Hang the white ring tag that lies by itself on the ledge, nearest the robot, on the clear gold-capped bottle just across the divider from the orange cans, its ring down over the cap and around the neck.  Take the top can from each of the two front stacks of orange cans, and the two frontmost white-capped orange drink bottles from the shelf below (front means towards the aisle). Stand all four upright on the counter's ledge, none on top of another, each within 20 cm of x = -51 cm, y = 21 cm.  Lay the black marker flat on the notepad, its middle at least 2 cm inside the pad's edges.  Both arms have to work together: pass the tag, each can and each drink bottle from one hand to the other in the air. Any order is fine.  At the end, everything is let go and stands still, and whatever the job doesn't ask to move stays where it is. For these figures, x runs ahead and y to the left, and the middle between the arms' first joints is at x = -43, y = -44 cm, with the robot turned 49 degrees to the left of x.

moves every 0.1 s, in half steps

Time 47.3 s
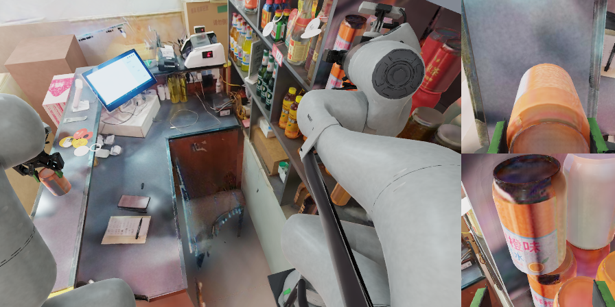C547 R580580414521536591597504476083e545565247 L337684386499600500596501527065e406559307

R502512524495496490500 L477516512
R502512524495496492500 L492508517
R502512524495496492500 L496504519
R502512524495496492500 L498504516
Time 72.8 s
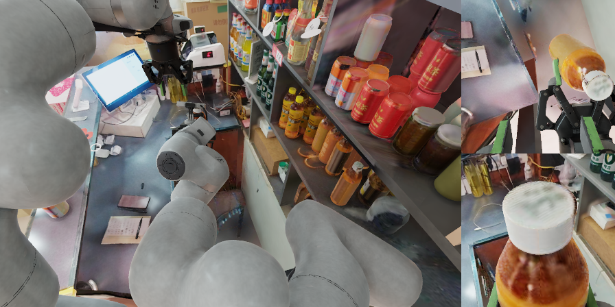C547 R473648418506545589600500494059e499586261 L460612415505600500600495494060e434550297

R498488502 L583508505497494512500
R498488502 L565514505499496512500
R498488502 L541520506499496512500
R500490500 L525524507499494512500
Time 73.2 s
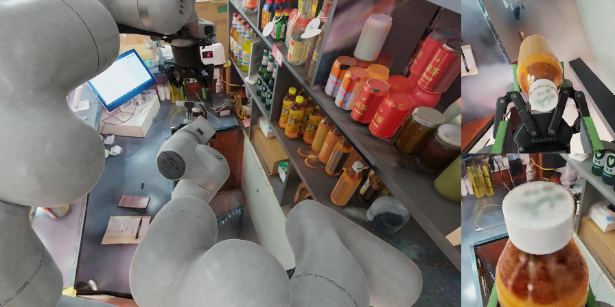C547 R472646419505544590600499495059e500586261 L473615415505600499600495493060e437551300

R502496500 L507516511501494512500
L495508513503494512500
R500502496 L487500511503496512500
L485494510503496512500
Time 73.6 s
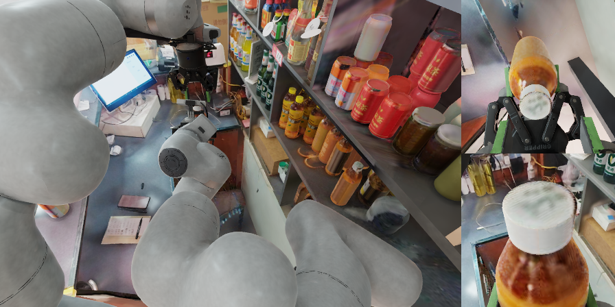C547 R473646419504545589600500496059e500584262 L475618415505600498600495494060e438552301

L485494510503496512500
L485494510503496512500
L485494508503496512500
L485496508503496512500
L485496508503496512500
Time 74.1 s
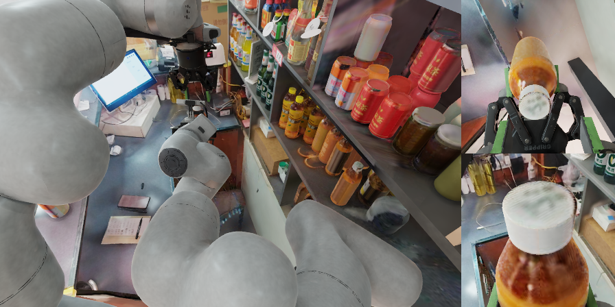C547 R472646419504545589600499496059e500584262 L475618415505600498600495494060e438552301

L485496508503496512500
L485496508503496512500
L485496508503496512500
L489496507503496510500
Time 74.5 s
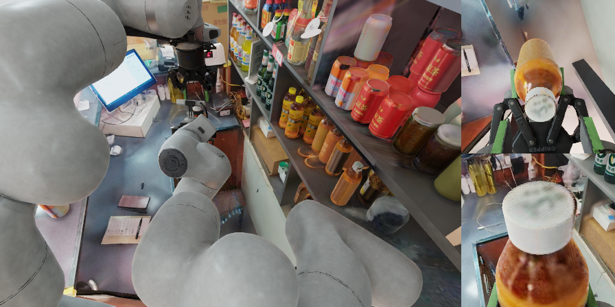C547 R472646419504545589600500496059e501583262 L473617416502600499600498495060e438552301

L494496505501496506500
L496498502
L496500502
L496500500
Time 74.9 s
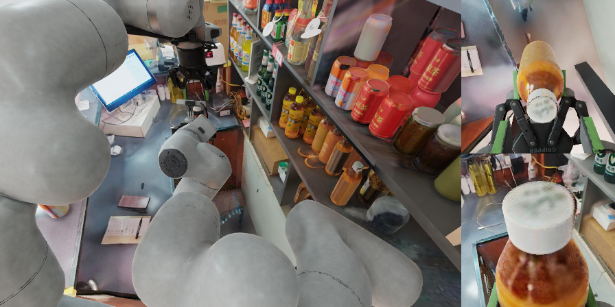C547 R472646419504545589600500496059e501583262 L474617416501600500600499496060e438552302

L496500500
L494500499
L494500499
L494500499
L494500499
L496500498
L496500498
L496500496
L496500496
L496512496
L494526497
L494538497
L494548497
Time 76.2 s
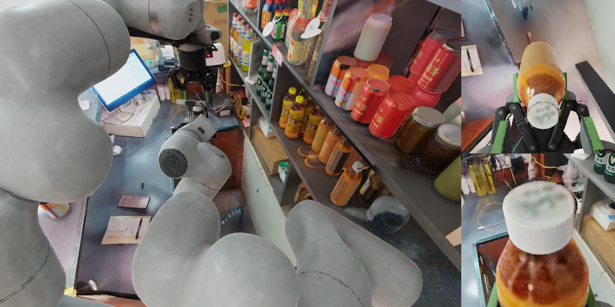C547 R472646419504545589600500496059e501583262 L474620417500600499600500496060e438553303

L494550497
L491548493
L491534493
L491520491
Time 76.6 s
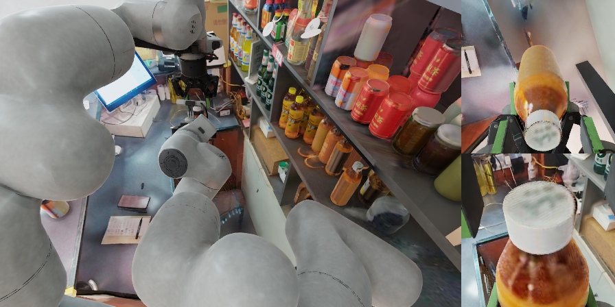C547 R472646419504545589600500496059e501583262 L474626417500600499600500496060e438553303

L491510491
L491506493
L491504493502500500460
L491504491502500500460
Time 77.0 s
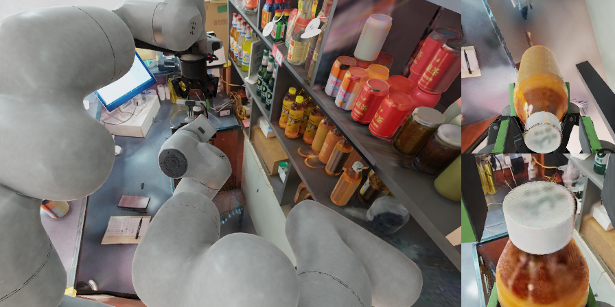C547 R472646419504545589600500496059e501583262 L474626417500600499600500496050e438553303

L491506491502500500460
L491506491502500502467
L495506488502500500479
L493506491502500500480
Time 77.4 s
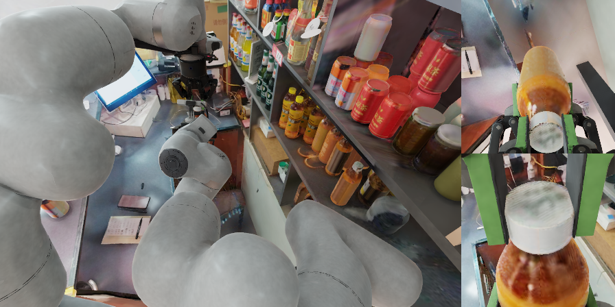C547 R473646419504545589600500495059e501583262 L473626417500600499600500496029e438553303

L493506491502500500480
L493506491
L495506490
L495506488
L495506490
R498500500500500500529 L495506490
R498500500500500500529 L495506490
R498500500500500500529 L495506490
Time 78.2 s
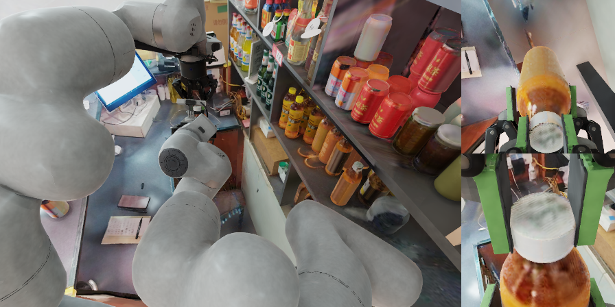C547 R472645419503545589600501496075e501583262 L473627417500600499600500496029e438553303

R502506500498502498519 L495500490
R506516495498502496506 L495488492
R506518495 L495478494
R508518495 L495476494
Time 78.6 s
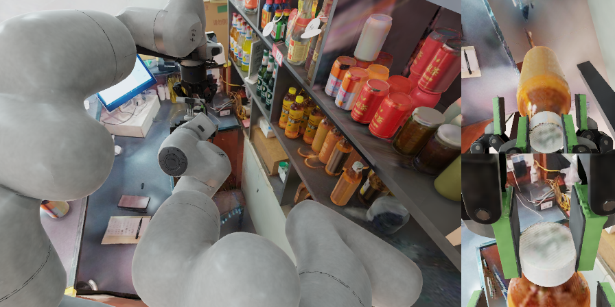C547 R472644419503544590600501496088e501583262 L473629417500600499600500496029e438553303

R508518495 L495476494
R508518495 L495478494
R508518495 L495480494
R508518495 L497480494
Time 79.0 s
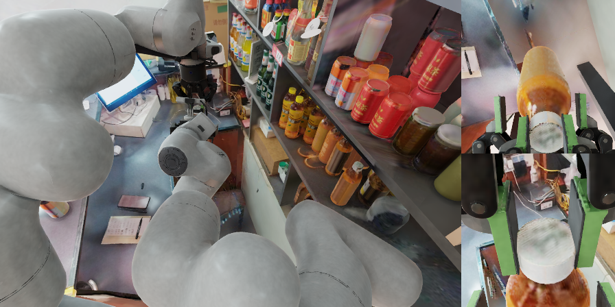C547 R472644419503544590600501496088e501583262 L473628417500600499600500496029e438553303

R508518495 L497482494
R506516465 L492484521
R506510437 L485486548
R541514409500520500500 L440498518500496500490
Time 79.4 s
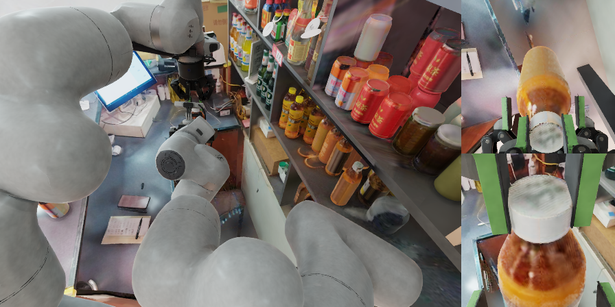C547 R471648415505547588600499495088e503584258 L471627418500600501600500497029e437552302

R583516393502540502500 L400508486498494500490
R635518410508562501500 L363520444498492500490
R666514437514576501500 L346524409498490498490
R683512463518584500500 L341522382500490498490
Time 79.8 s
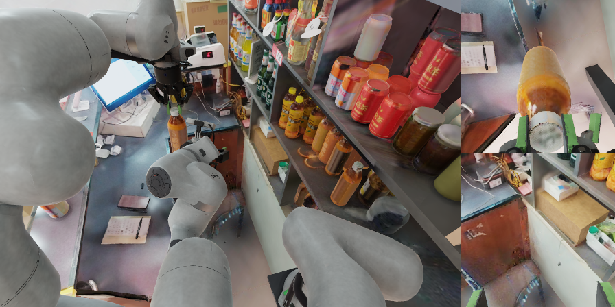C547 R489655400531551580594496467088e510592245 L451630414498600499600502503029e434550296

R687516479518586500500 L348520367500490496490
R683526481516586500500 L355520364501490494490
R679536478512586501500 L360520370501490494490
R673542478508586501500 L362522375503490494490
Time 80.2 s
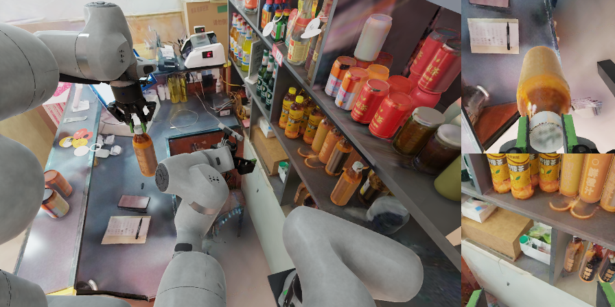C547 R518659395565545561570497429088e506604243 L425634395497600498599503510029e429544279

R666548477506586503500 L363522381503490494490
R663552477504586504500 L362522386503490494490
R661556477504586504500 L360522388504490496490
R657556478504582504500 L358520390504490498490
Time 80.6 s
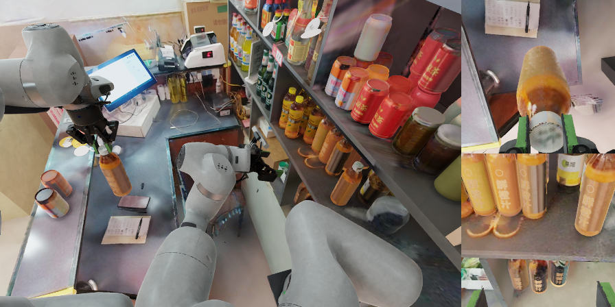C547 R545665390585544528532498405088e494607255 L402639378500600498599500517029e427543266

R654558476504580504500 L354518392504490500490
R637552482504564504500 L352516393504490502490
R619548486504548504500 L350514395504490502490
R605542489504528504500 L357516402504492502490
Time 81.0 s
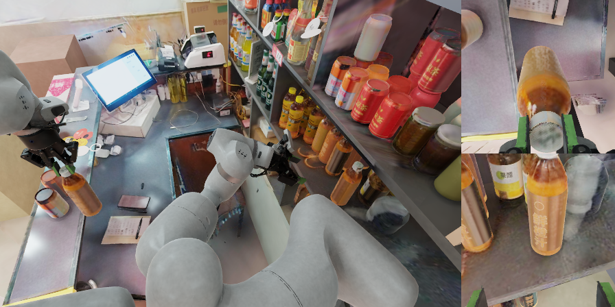C547 R567671387590544499500498400088e484609274 L379644361501600498597500524029e426543258

R598540492504516502500 L362516410502494502490
R584532497506504501500 L380520428
R576526498 L392522443502498504490
R552516499 L401528460
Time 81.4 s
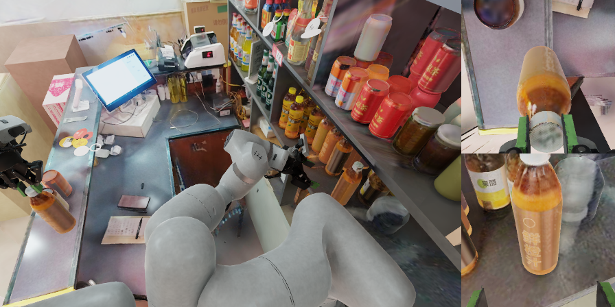C547 R579676385590544494494499400088e481610282 L361649348501600500596499527029e425544255

R530510501 L402536468
R515508505 L411536477
R507506507 L420534482
R507506507 L443520494496502502490
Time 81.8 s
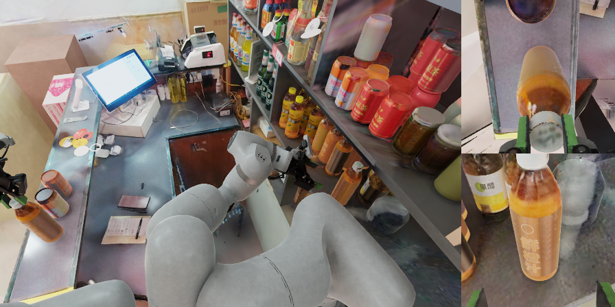C547 R581676385590544494493499400088e481611282 L350655342501600501596499528029e423544258

R507506507 L460506504
R507506507 L473494511
R507506507 L477486512
R509504505 L477484512
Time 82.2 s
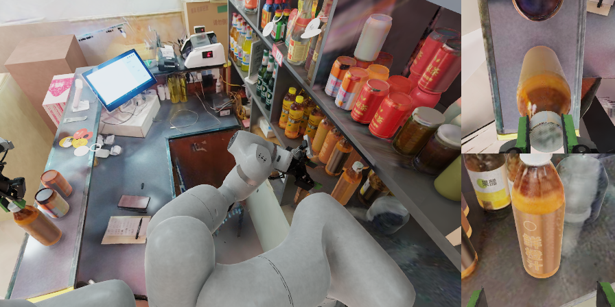C547 R581677386589545495495499400088e481611282 L349657342501600500596499528029e422543259

R508500501 L477484512
R506500499 L477484512
L477484512
L479486510
